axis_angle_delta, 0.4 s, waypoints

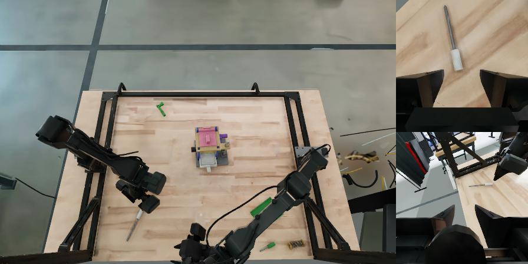R -344 95 147, 2 83 -55, 94 -20 -27, 39. L -172 258 49, -46 9 -89, 57 79 -21, 51. Camera -302 28 1027, 42 -1 -91, 0 -100 1

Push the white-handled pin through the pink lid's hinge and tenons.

right position: 0.0 0.0 0.0; gripper: 3.9
left position: 0.3 -1.1 -0.4; rotation: 0.79 0.36 0.49 23.4; gripper: 5.2
